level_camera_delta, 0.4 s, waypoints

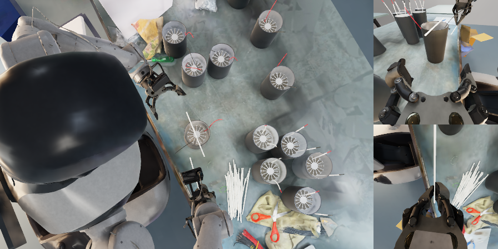R 44 1156 -50, -12 92 37, 96 1 28, 2. L -53 1160 245, 66 14 -74, -74 0 -67, 120. Camera 1266, 0 99 16, 100 0 0

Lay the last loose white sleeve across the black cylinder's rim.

R507417527499494498498 L500500500500500500499
